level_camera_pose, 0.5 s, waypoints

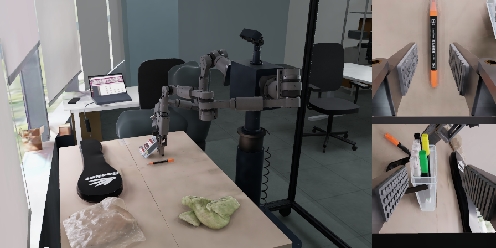R -161 719 1887, -9 34 -94, -60 -77 -22, 57. L -135 772 1709, -10 99 -4, -35 0 94, 34. Camera 847, 0 34 94, 100 0 0
R460680722491534406440423478057 L466693677490599496465500594034

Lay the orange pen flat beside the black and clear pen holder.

R462674719491533406440423478058 L466693677490599496465500594036
